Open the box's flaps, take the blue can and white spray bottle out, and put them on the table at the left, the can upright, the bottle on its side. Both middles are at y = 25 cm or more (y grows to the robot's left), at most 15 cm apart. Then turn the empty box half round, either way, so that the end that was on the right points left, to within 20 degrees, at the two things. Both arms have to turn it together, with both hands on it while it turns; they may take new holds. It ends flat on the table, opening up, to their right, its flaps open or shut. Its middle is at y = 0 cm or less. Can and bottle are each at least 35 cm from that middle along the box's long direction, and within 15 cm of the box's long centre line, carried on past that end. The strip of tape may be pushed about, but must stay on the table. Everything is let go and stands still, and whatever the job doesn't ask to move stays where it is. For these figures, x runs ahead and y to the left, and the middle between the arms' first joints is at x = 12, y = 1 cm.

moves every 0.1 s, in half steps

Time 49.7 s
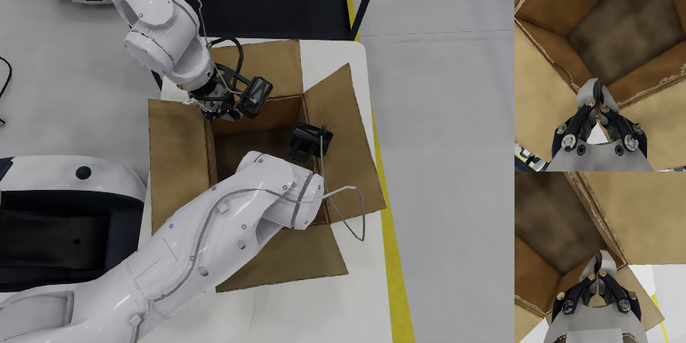C570 R527661293527593524589486457000e444597234 L490661335537592490453509412000e424586405

R502538498 L500536502
R498554496 L494552502500498502500
R496560496 L492558502
R492558496 L492552504
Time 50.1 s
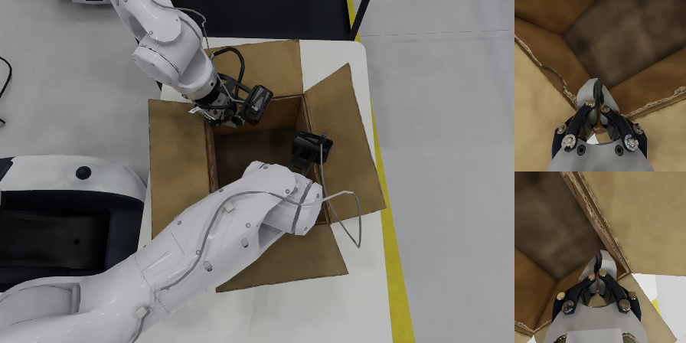C570 R529669293528593524589484457000e444597236 L490670336537592490455509411000e423589403

R492552496 L492544504
R492532490 L494524508500502500500
R493516480 L493510514
R481508469502510506500 L509504512500510500500
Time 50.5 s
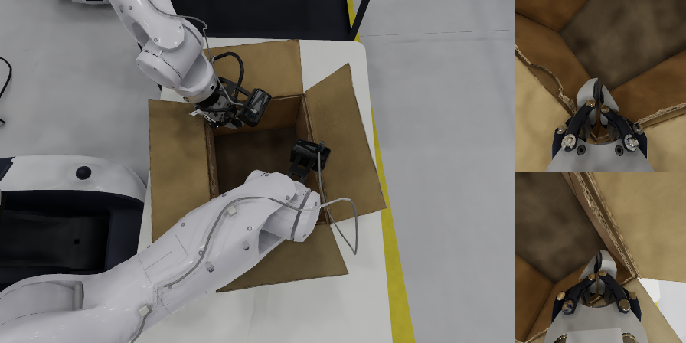C570 R528672291527593523589485457000e443598236 L490674337537592489453509412000e422590403

R468510461504518510500 L524502505498516498500
R454512454504522510500 L538500502500520496500
R446512448503526512500 L544500500500522496500
R438512449505528512500 L548500498500522494500e511506486
